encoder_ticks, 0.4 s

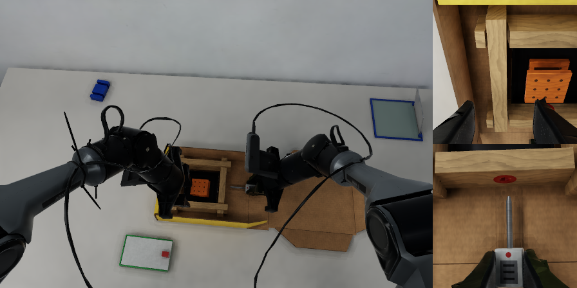R joints 16 112 -58 48 40 -110, 314 -96 27, 1 50 -86, 100 -2 0, 17. L joints -32 102 -65 -23 48 -107, 267 52 85, -1 -32 -95, 100 -3 -1, 39. Camera 14 -31 821, 45 3 -89, 6 -100 0
2233,3317,1392,2595,2504,793,17,1688,3209,1313,1783,2594,828,39

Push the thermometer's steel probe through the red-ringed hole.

2233,3317,1392,2595,2504,793,4,1679,3201,1318,1773,2590,817,39
